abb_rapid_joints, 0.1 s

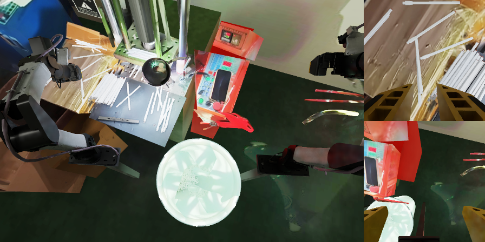R joints -13 76 97 -84 -6 -11, 269 -445 302, 47 1 -88, -1 -100 -1, 94. L joints 21 80 58 -41 4 6, 317 509 123, 45 10 -89, 23 -97 1, 28. Camera -146 20 838, 36 2 -93, 5 -100 0
T_ROB_R: MoveAbsJ [-12.9,75.6,96.8,-83.8,-6.1,-10.5], vmax, fine, tool0;
T_ROB_R: g_MoveTo 94.0;
T_ROB_L: MoveAbsJ [20.6,80.1,57.9,-40.6,3.9,6.0], vmax, fine, tool0;
T_ROB_L: g_MoveTo 27.7;

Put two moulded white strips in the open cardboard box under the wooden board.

T_ROB_L: MoveAbsJ [21.9,83.7,52.6,-32.1,2.8,4.0], vmax, fine, tool0;
T_ROB_L: g_MoveTo 27.2;
